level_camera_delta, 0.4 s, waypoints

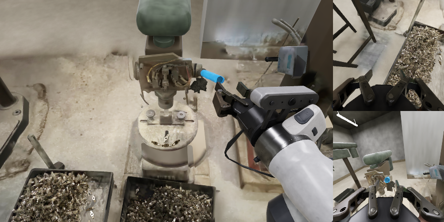R 150 410 425, -27 17 95, 95 19 23, 55. L -628 886 85, -17 89 42, 91 -2 42, 88. Camera 1259, 0 76 65, 100 0 0

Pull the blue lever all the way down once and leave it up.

R502503497500500500501
